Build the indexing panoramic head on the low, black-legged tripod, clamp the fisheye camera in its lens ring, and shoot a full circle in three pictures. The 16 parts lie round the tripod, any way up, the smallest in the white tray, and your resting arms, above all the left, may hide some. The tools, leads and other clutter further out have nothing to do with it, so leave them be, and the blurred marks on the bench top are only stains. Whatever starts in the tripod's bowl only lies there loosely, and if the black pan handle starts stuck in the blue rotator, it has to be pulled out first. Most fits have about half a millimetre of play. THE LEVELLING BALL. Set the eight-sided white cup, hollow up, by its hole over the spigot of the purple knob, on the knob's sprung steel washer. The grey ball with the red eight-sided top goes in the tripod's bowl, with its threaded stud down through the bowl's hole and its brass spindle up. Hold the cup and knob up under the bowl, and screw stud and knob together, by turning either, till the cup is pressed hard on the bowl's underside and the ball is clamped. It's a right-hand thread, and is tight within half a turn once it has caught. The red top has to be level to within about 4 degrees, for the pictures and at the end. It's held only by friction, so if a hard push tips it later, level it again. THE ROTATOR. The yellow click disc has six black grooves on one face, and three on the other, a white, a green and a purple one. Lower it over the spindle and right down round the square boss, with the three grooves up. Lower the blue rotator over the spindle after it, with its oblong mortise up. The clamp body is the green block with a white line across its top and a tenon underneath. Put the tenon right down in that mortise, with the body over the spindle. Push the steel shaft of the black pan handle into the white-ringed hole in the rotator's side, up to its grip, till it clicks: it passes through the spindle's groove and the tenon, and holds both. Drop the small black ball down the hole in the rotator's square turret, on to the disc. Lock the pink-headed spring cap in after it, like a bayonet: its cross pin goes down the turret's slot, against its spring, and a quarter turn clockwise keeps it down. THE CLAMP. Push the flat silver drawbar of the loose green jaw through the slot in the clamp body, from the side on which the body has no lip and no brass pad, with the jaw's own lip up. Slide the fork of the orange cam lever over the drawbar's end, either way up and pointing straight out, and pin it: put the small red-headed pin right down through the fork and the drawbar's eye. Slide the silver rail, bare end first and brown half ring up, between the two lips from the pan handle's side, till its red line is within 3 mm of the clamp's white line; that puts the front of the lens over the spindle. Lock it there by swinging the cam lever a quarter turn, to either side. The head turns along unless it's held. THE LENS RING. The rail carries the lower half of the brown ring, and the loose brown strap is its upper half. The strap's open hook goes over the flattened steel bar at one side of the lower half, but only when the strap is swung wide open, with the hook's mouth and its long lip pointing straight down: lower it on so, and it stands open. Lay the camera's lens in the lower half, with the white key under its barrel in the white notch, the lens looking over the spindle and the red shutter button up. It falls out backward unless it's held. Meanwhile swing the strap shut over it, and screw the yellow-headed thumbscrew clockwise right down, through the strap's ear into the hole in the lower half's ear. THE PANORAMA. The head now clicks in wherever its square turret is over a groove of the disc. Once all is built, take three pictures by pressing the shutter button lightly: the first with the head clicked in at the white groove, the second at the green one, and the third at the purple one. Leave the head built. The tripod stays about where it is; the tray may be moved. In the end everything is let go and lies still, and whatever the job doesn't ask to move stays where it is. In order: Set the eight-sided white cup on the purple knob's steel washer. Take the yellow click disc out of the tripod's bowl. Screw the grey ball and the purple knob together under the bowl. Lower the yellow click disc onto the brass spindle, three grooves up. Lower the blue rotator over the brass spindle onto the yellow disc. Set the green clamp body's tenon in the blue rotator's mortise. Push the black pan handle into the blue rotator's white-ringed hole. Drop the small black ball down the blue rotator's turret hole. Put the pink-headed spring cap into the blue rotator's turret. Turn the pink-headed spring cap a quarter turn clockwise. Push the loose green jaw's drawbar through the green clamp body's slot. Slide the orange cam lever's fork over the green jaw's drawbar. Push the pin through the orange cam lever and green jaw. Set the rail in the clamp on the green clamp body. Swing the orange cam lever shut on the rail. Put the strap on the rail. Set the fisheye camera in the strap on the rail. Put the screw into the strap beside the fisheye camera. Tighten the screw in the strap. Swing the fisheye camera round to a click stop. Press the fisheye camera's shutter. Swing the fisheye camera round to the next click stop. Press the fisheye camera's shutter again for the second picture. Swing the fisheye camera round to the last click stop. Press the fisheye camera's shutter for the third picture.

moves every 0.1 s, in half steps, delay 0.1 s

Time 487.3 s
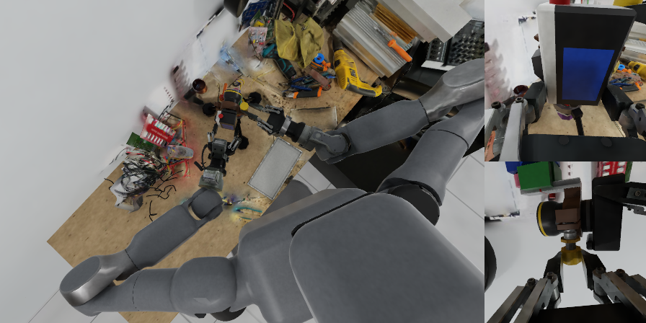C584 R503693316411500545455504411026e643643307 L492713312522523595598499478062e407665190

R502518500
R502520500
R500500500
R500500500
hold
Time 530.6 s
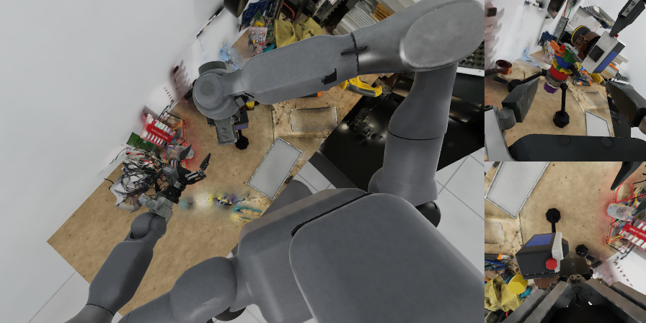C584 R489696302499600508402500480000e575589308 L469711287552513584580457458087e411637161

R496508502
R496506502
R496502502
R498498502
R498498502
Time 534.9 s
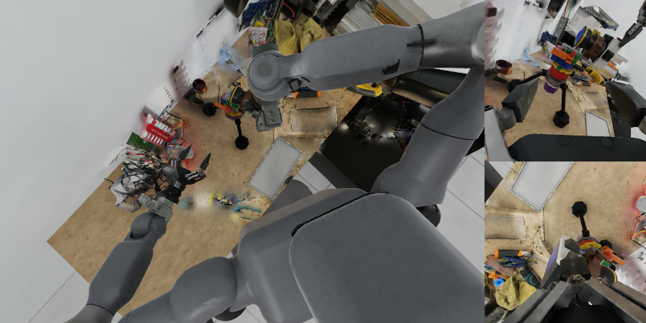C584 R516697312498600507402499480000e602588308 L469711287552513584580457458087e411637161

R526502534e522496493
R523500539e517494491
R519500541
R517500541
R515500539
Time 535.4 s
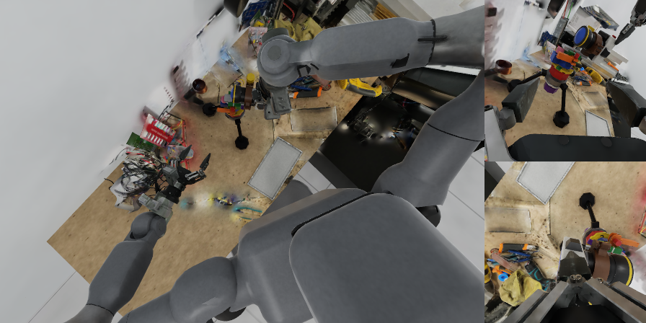C584 R521697320498600507402500480000e606588307 L469711287552513584580457458087e411637161

R513502539
R508502534
R506502530
R506502526
R506504526e496494498
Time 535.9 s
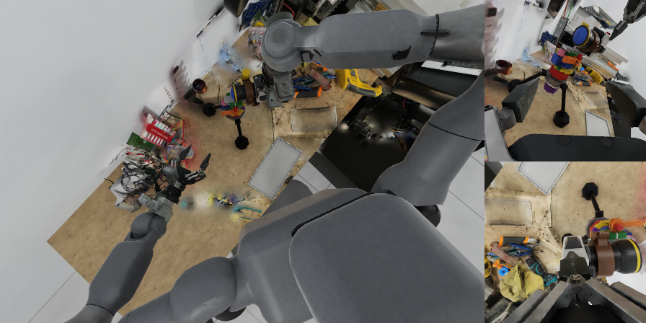C584 R523697329498600507402499480000e608589308 L469711287552513584580457458087e411637161

R504504524e494494496
R502500524
R501500516
R501502514
R501504512
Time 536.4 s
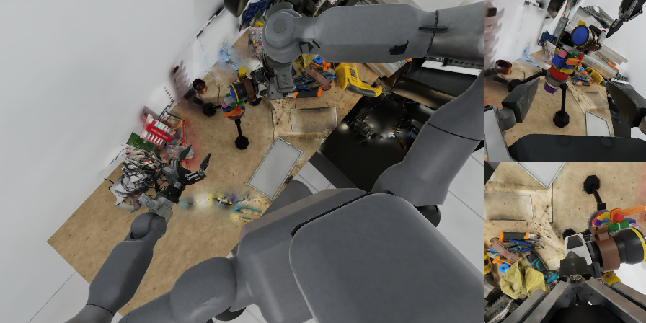C584 R523697333498600507402499481000e607589308 L469711287552513584580457458087e411637161

R499502516
R499504510
R501504510
R501504512
R501502510
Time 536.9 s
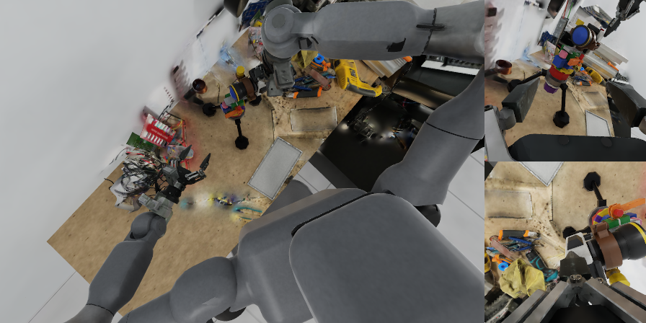C584 R523697336498600507402499481000e607590308 L469711287552513584580457458087e411637161

R500502504
hold
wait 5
R498500504500496500500
R498500506500494500500
R497500510500492500500
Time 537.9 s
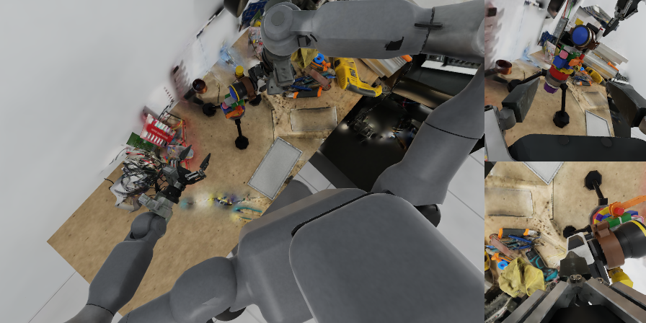C584 R523698337498600507402500479000e606590309 L469711287552513584580457458087e411637161

R495500510500490502500
R495498510500490502500
R495498508500492502500
R493498511500492502500
R493498509500490502500
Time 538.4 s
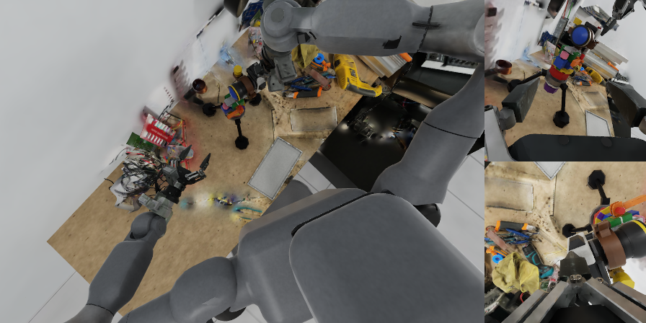C584 R523698339498600507404500471000e606591309 L469711287552513584580457458087e411637161

R495498510500490500500
R495498508500492500500
R496498506e509516507
R498498500500496502500e513516507
R502498494
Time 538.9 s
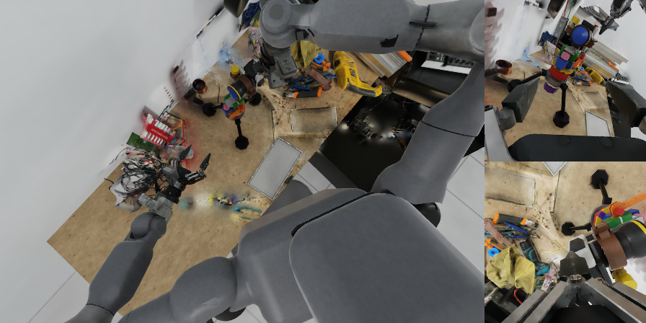C584 R522698341498600507406500465000e606593310 L469711287552513584580457458087e411637161

R505498490
R505498488
R502496494
R500496498
R498496502
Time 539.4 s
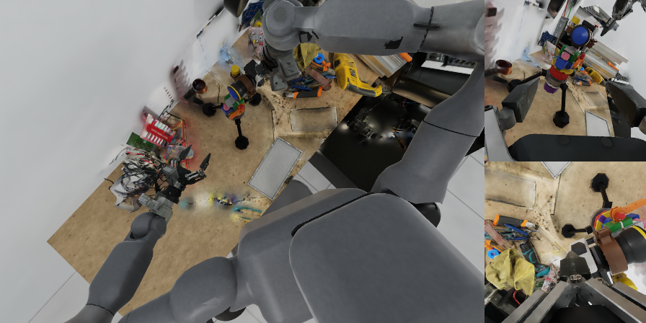C584 R523698339497600506407500464000e608594310 L469711287552513584580457458087e411637161

R498496500
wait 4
R498490500
R500484500
R496476504504500502500
R493470511508500503500
R485470515514500505500
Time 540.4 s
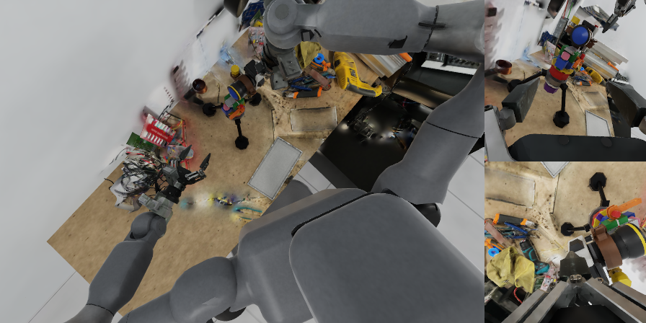C584 R522694340496599509407499464000e609592309 L469711287552513584580457458087e411637161

R479472519520498507500
R479484511516498507500
R484494505510498505500
R490500505508498503500
R490500507508498503500
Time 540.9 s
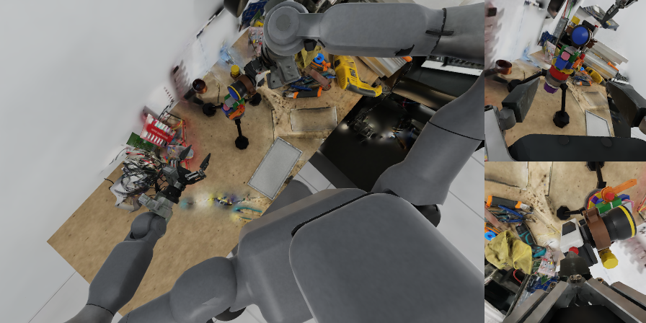C584 R518690344491597522407499463000e610591308 L469711287552513584580457458087e411637161

R494498502
R494500502504500502500
R494502504
R496504500
hold
